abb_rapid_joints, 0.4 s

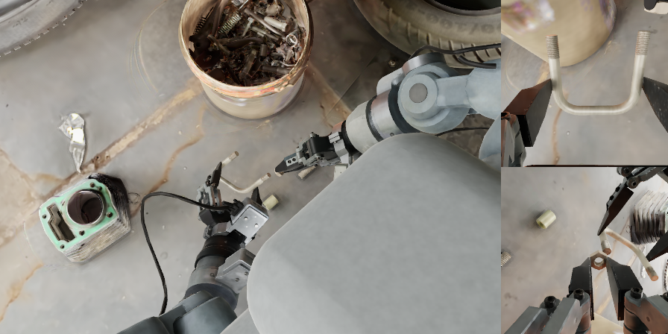R joints -84 34 -8 106 -68 16 -8, 212 -109 126, 29 65 -70, 40 58 71, 14. L joints 25 -53 91 -98 -22 9 -39, 252 -46 107, 50 -64 -59, -86 -26 -44, 74. Camera 95 66 1445, 12 -10 -99, -67 -75 0
T_ROB_R: MoveAbsJ [-84.4,33.8,-8.3,106.1,-67.8,16.3,-8.0], vmax, fine, tool0;
T_ROB_R: g_MoveTo 14.3;
T_ROB_L: MoveAbsJ [24.9,-53.3,90.9,-97.8,-22.1,9.3,-39.1], vmax, fine, tool0;
T_ROB_L: g_MoveTo 73.7;

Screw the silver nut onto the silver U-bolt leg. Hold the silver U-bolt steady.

T_ROB_R: MoveAbsJ [-83.4,34.0,-9.4,104.6,-71.3,18.2,-3.5], vmax, fine, tool0;
T_ROB_R: g_MoveTo 0.0;
T_ROB_L: MoveAbsJ [22.9,-53.3,93.6,-96.4,-16.5,7.8,-38.1], vmax, fine, tool0;
T_ROB_L: g_MoveTo 32.6;
